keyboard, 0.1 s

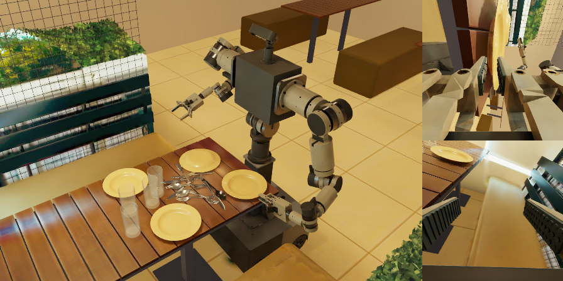R -210 1165 1967, -77 37 -53, -63 -28 72, 76. L 244 1257 1353, -54 23 81, -14 -97 19, 14. Camera 1285, 0 56 83, 100 0 0

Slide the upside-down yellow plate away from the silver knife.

L> d4 r17 s6
